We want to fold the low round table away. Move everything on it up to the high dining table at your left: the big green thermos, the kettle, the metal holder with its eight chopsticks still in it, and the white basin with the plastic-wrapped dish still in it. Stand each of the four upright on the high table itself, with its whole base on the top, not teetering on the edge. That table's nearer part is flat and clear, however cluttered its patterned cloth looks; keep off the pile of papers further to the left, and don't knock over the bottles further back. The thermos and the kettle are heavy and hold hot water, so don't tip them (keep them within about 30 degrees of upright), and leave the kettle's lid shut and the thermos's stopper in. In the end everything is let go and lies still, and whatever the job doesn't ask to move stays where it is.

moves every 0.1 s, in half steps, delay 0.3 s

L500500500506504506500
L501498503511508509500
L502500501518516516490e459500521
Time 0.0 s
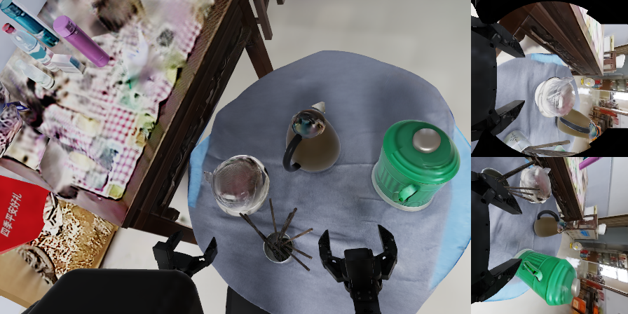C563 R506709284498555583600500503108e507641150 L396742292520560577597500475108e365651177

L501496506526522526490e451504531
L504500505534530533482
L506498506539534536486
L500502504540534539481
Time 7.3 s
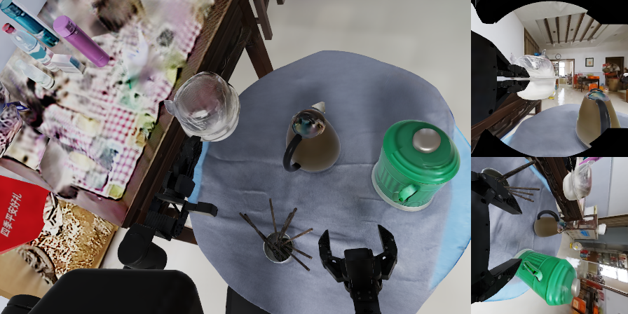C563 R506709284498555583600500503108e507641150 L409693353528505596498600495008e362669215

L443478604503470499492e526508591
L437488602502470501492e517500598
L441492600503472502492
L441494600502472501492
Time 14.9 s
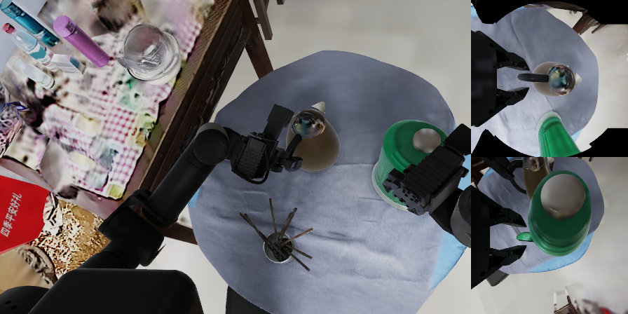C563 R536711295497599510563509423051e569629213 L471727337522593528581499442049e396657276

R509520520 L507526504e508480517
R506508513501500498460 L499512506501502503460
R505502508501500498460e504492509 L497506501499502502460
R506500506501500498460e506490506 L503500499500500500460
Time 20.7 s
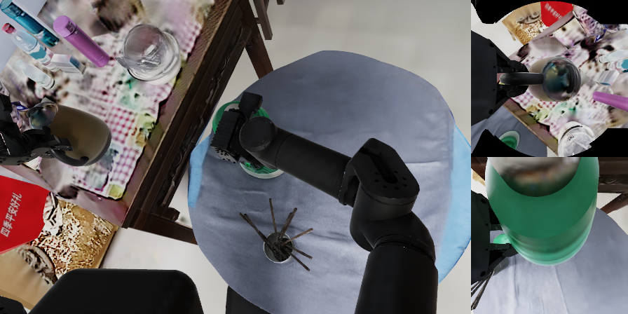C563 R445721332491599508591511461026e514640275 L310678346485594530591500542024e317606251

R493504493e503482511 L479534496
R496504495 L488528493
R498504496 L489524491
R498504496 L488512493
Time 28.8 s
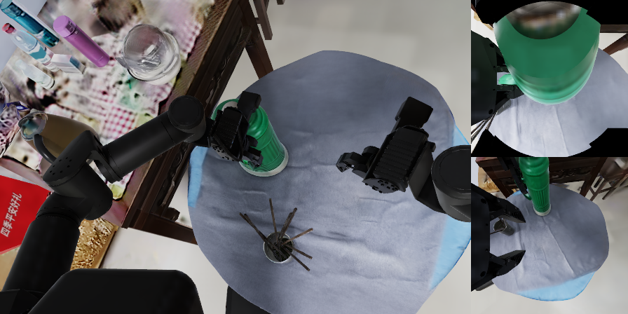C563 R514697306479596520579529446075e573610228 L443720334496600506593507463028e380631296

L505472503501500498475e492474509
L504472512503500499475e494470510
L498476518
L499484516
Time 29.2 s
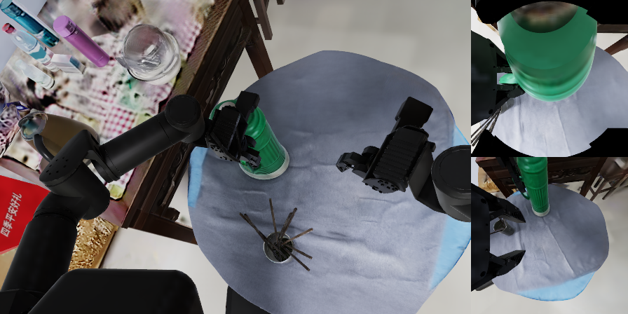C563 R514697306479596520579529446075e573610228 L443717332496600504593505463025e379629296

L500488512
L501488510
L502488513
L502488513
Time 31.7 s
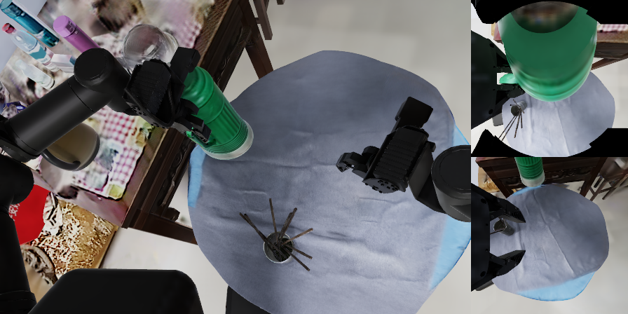C563 R514697306479596520579529446075e573610228 L420671338496600506593505464025e357599296

L403464527501484503490e465462474
L399478530501482503490e468464476
L394486531501480503490
L393498533501478503490
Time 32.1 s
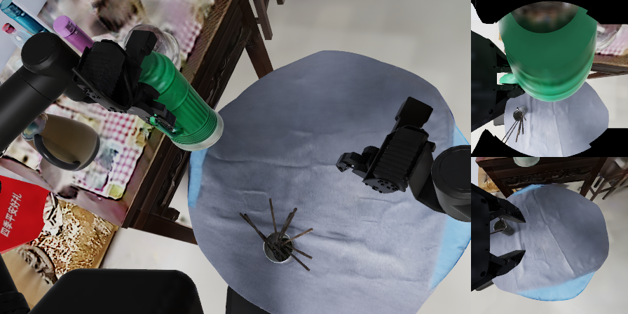C563 R514697306479596520579529446075e573610228 L402660343494600505596507473025e349591291

L394504531501478503490
L397506530501478503490e490488489
L395508529499476502490e498486496
L399508527500478504490
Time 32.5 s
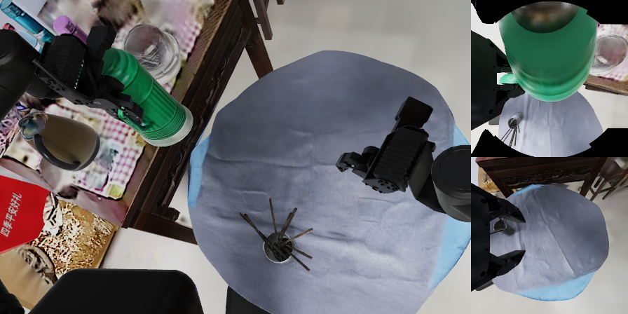C563 R514697306479596520579529446075e573610228 L384658349492599506598509485025e345588288

L405514528500480504490
L432530519499486502490
L451538515499488502490e513508510
L480538506498494499490e509504508
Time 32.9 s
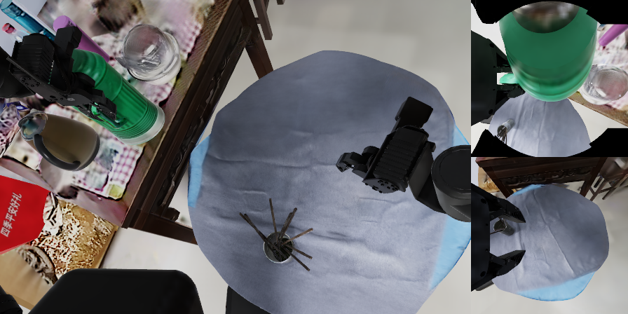C563 R514697306479596520579529446075e573610228 L363660355489599505599511500025e344587287

L490534501
L496528500
L501524498
L501514498
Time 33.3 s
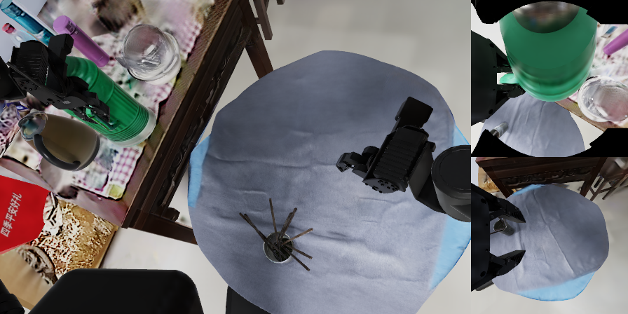C563 R514697306479596520579529446075e573610228 L354667358488599504599512506025e345589288

L498508499
L497504498
L497504498
L497506498
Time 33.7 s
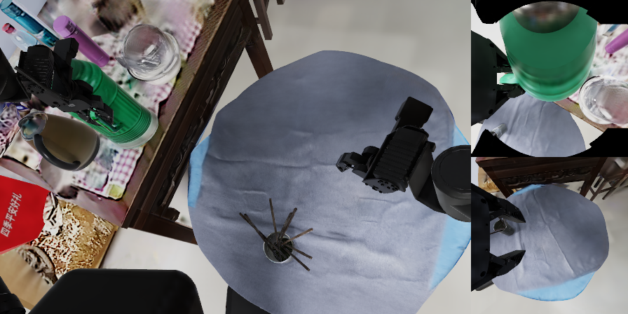C563 R514697306479596520579529446075e573610228 L355669358488599504599512506025e345591288

L497506498
L497504498
L498504499
L498504499
L498504496
L498504496
L499504497
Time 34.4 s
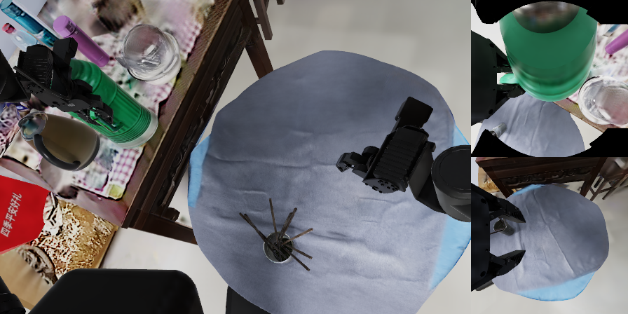C563 R514697306479596520579529446075e573610228 L355669358488599504599511506025e345591288

L499504497
L499504497
L498504499500500500525
L498502499500500500525
L497502498500498500522
L500500500500500500509
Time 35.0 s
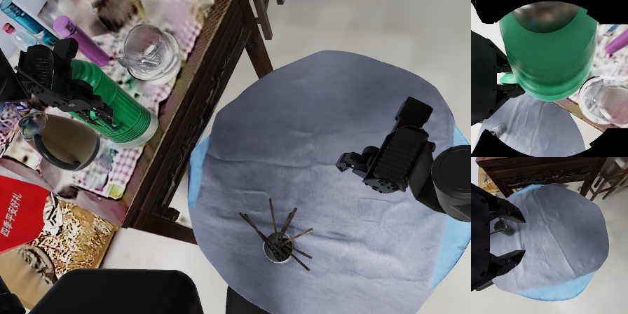C563 R514697306479596520579529446075e573610228 L355670358488599504599511506027e345591288

hold
hold
L504500500
L504500500
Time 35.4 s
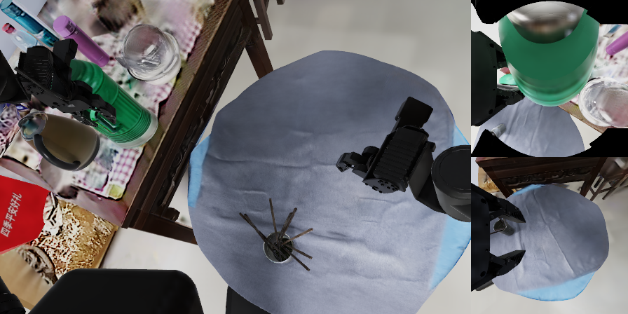C563 R514697306479596520579529446075e573610228 L354670358488599504599512507048e345591288

L508496484
L511494467
L510494442
L516494428
L529514422505508496505
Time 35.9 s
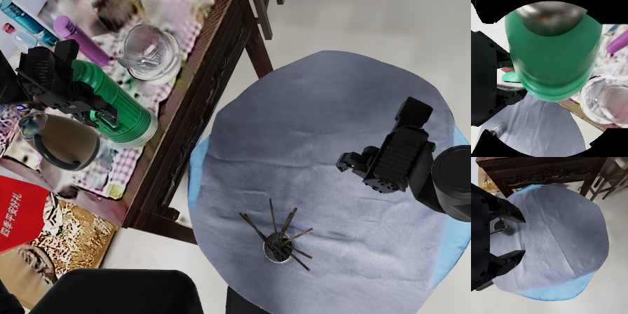C563 R514697306479596520579529446075e573610228 L356669355488599504599512507048e341591284

L538532423510516495505
L554556416515524491510
L569572411520528487508
L576582403522530483512
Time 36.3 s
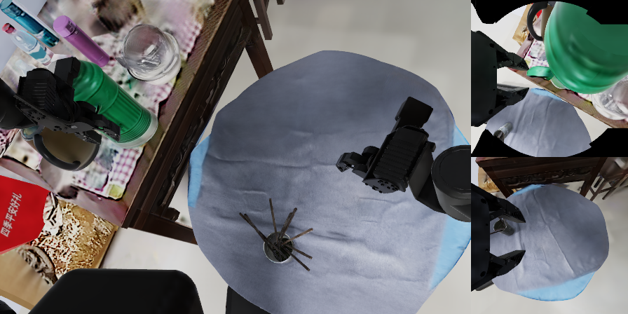C563 R514697306479596520579529446075e573610228 L360671342489599507599511504051e330591274

L581582402525530482508
L584582399525530482512
L586584395525530482509
L587586396525528482512
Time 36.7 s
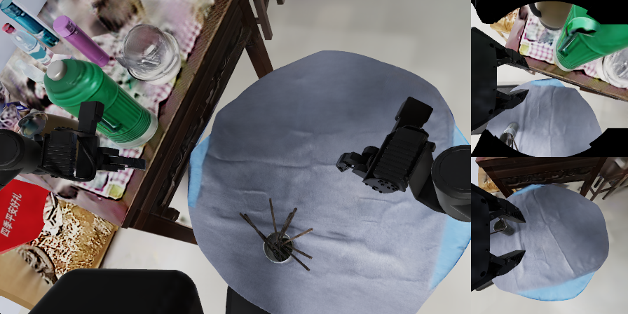C563 R514697306479596520579529446075e573610228 L373685326501597525599502485062e319599257

L589586393523526481509
L592588390524526480512
L591590387524526480509
L591594382523526479512
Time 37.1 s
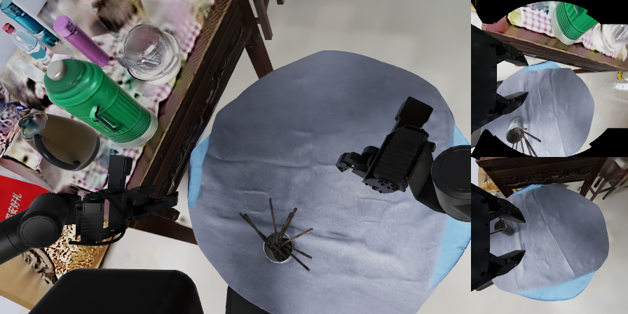C563 R514697306479596520579529446075e573610228 L393703308523585547592497461076e316607245

L586596386524524480509
L587596389524526480512e572636563
L590594391526526481509e581652522
L584588406529522480512
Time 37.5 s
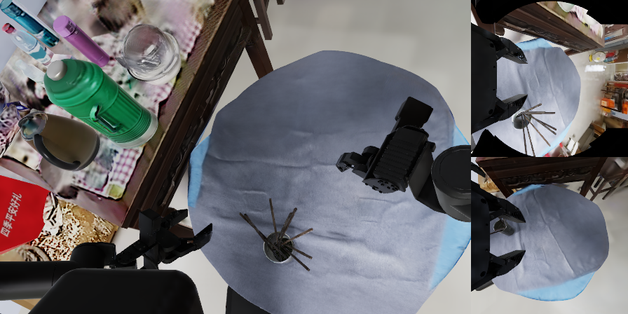C563 R514697306479596520579529446075e573610228 L411715293542569559584495446087e320617251

L584582409529522480508
L565568429524516484509
L551556444519514488506
L531536465511508493505
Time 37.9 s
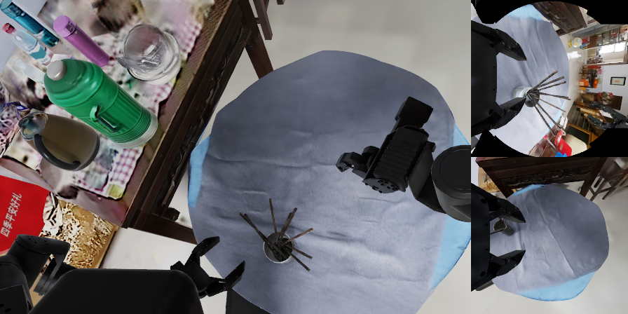C563 R514697306479596520579529446075e573610228 L430731275563546563572496431099e336644258

L518522478507504497500
L505510491
L501504498e497504489
hold
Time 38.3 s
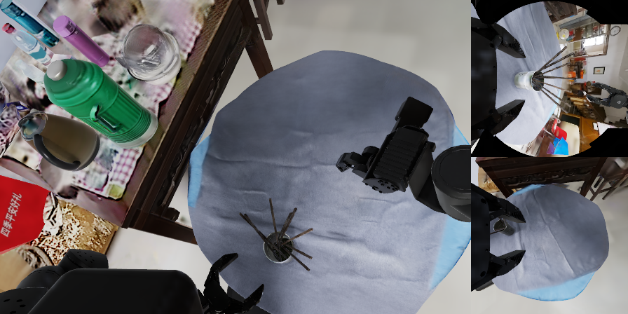C563 R514697306479596520579529446075e573610228 L440741265571533562565500424107e350660252

L496502500
hold
hold
L509506508
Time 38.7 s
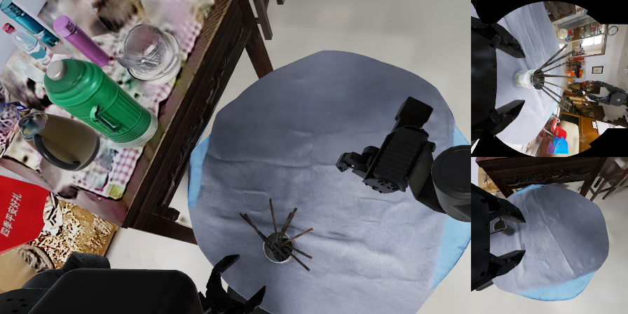C563 R514697306479596520579529446075e573610228 L441741265572532562565500424107e351661250

L520510517
L541514532
L553518544
L555518548
L550518545
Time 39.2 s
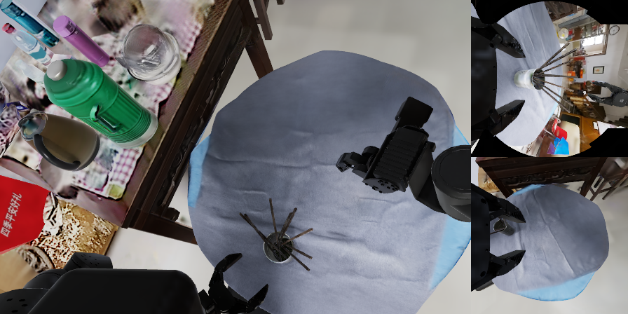C563 R514697306479596520579529446075e573610228 L443743266571533562565500424107e353662251

L544516539
L539514536
L528510527
L521506520
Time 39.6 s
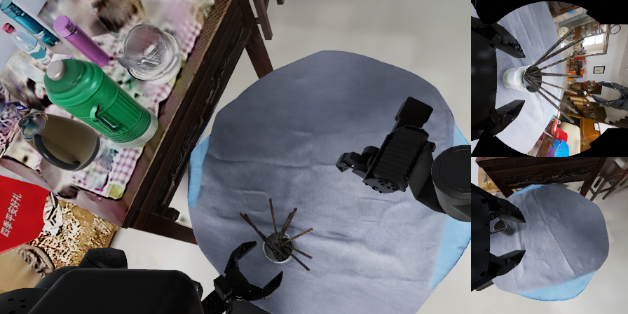C563 R514697306479596520579529446075e573610228 L454747275571533562565500424107e361665253

L511502509500500500460
L507498504500500500460e497502493
L503498502500500500460e495502492
L498500503500498500460
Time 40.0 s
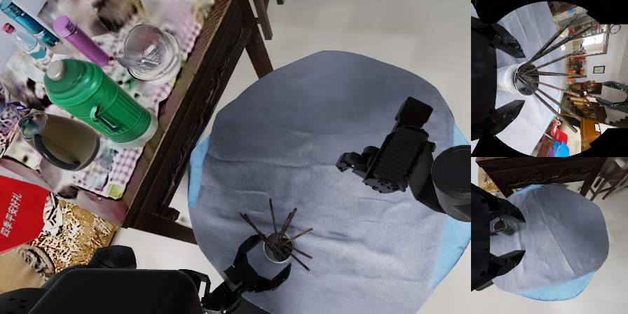C563 R514697306479596520579529446075e573610228 L458749279571533562565500424104e365667253

L497502501500500500460
L498502499500500500460
L500500500500500500460
L500494500
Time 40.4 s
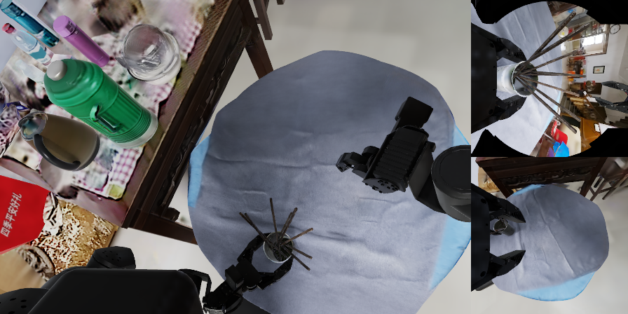C563 R514697306479596520579529446075e573610228 L459749279572533562565500424084e364667252

L500486500
L501474503
L502466504
L502470504
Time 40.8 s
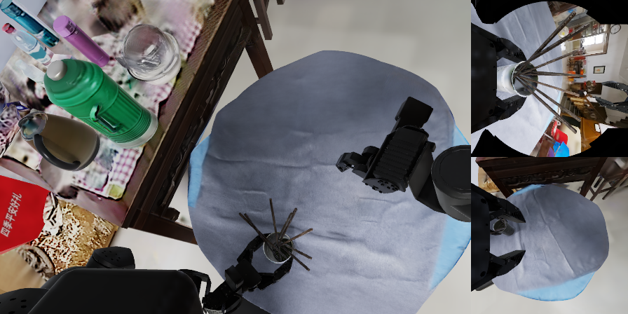C563 R514697306479596520579529446075e573610228 L458749279571533562565500424084e364666253

L503478502
L503488502
L503492502
L502496504
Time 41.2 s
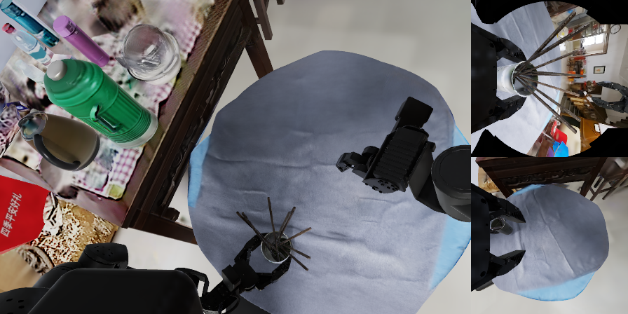C563 R514697306479596520579529446075e573610228 L458744279571534562565500424084e360664255

L502496504
L502496504
L503494502
L503494502
L502496501
hold
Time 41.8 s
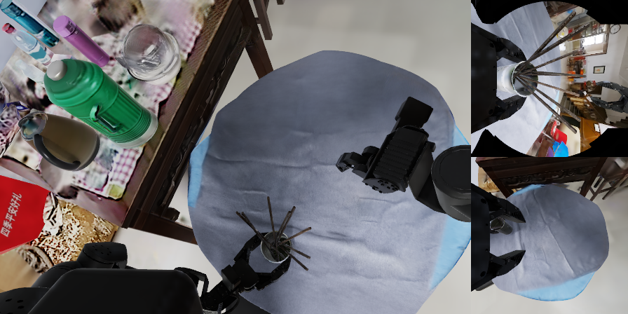C563 R514697306479596520579529446075e573610228 L458743279571533562565500424084e360664255

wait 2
L488492504500498500490
L477482507500494500490
L454468514500490500490
L441456515500488500490
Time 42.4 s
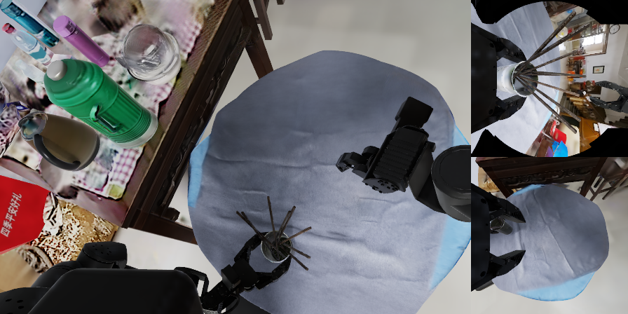C563 R514697306479596520579529446075e573610228 L458742279571533562566500425084e358663256

L419444525500482500490
L409430526500480500490
L401426528499478502490e412436479
L399424530500478500490e415432471
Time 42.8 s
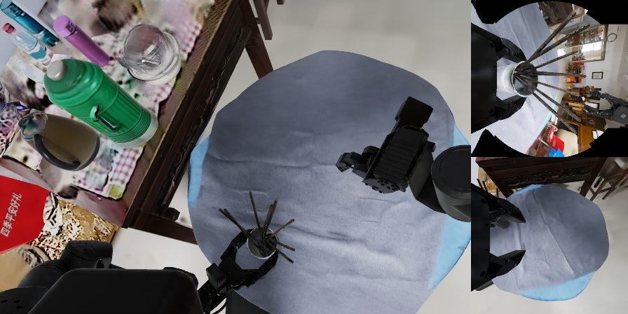C563 R514697306479596520579529446075e573610228 L446733283565532569573500431084e348656256

L398422531500476500490
L398424529500478500490
L399422530500478500490
L397424530500476500490
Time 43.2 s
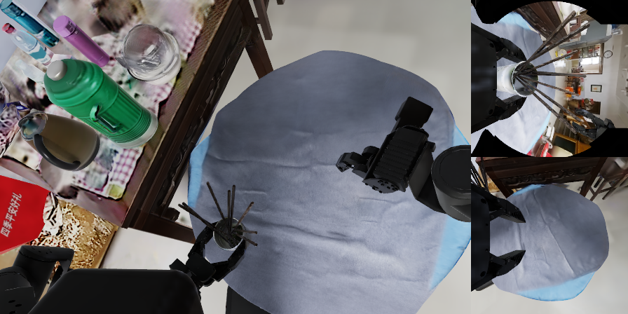C563 R514697306479596520579529446075e573610228 L424718289553533578583500444084e332643252

L395428534500476500490
L391434536500476500490e454414448
L389442540500476500490
L386448540500474500490
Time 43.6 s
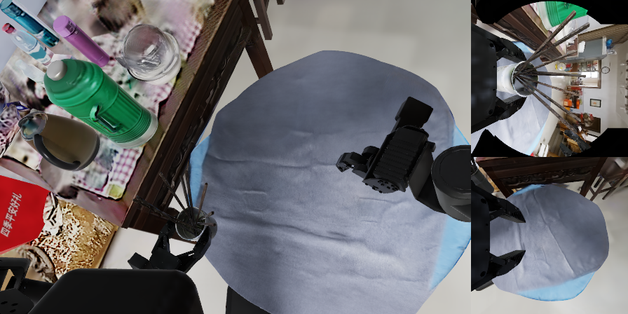C563 R514697306479596520579529446075e573610228 L403702296540532586591500458084e321627245

L384458544499474502490
L383464548500476500490
L382472554502476501490
L380480558502474501490
